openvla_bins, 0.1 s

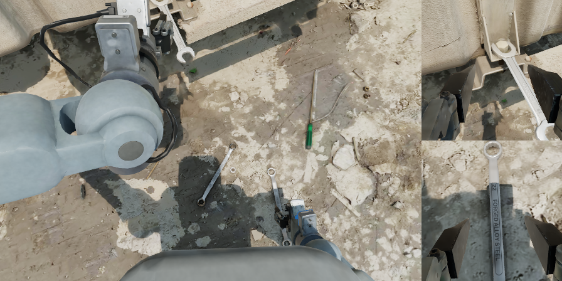R 247 220 1095, -9 -25 96, 99 -14 5, 54. L -113 -222 579, -4 -69 72, 100 -4 2, 50. Camera 1185, 0 -36 -93

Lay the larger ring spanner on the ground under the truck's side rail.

128 130 131 128 128 128 134 128 128 128 128 128 128 125
